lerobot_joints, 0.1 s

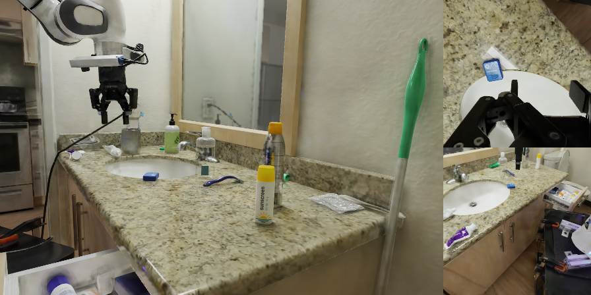R joints -7 -17 -22 -143 -10 128 -35, 384 -224 170, 2 -3 -100, -18 98 -3, 66. Camera -278 -844 235, 91 39 -15, 40 -92 3
{"j1.pos": -7.0, "j2.pos": -17.0, "j3.pos": -22.1, "j4.pos": -142.8, "j5.pos": -9.7, "j6.pos": 128.1, "j7.pos": -34.5, "grip.pos": 74}

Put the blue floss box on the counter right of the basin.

{"j1.pos": -5.9, "j2.pos": -8.2, "j3.pos": -25.5, "j4.pos": -137.2, "j5.pos": -5.7, "j6.pos": 130.3, "j7.pos": -44.4, "grip.pos": 75}
